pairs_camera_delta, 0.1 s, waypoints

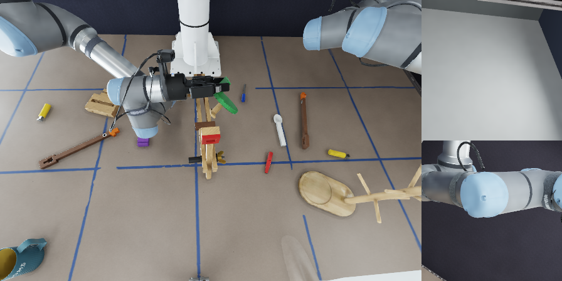R 42 -163 507, 100 -7 0, 4 54 -84, 65. L 500 -37 191, 70 55 -46, -7 -58 -81, 32. Camera 703, 5 -41 -91

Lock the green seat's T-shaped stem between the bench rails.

R: position x=+1 y=+0 z=-1 grip=-40 | L: position x=-61 y=+7 z=+15 rotation rx=+0.1 ry=-21.7 rz=+23.3 grip=-1
